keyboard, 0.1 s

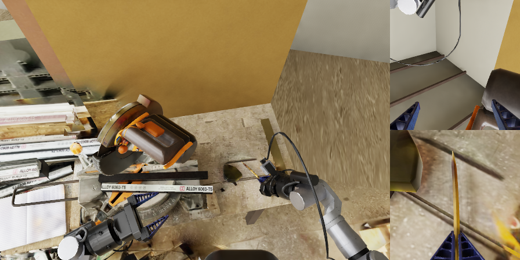R 256 1177 439, -44 74 51, 76 0 65, 6. L -112 913 256, 88 -15 44, -43 10 90, 80. Camera 1196, -1 87 50, 100 1 0

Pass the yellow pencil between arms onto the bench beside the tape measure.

R> f3 x6
